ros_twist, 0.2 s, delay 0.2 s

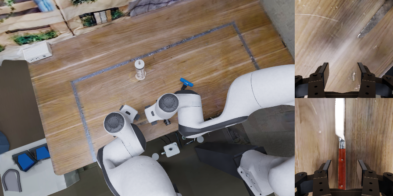R 410 97 48, 1 -1 -100, 100 0 1, 38. L 408 297 83, 0 0 -100, -79 -62 0, 42. Camera 323 212 1027, 20 -7 -98, -36 -93 0

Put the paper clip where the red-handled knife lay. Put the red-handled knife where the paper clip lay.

right_twist: {linear: {x: 0.002, y: -0.003, z: 0.056}, angular: {x: -0.01, y: -0.01, z: 0.00}}
right_gripper: {position: 0.038}
left_twist: {linear: {x: 0.000, y: 0.000, z: 0.000}, angular: {x: 0.00, y: 0.00, z: 0.00}}
left_gripper: {position: 0.042}
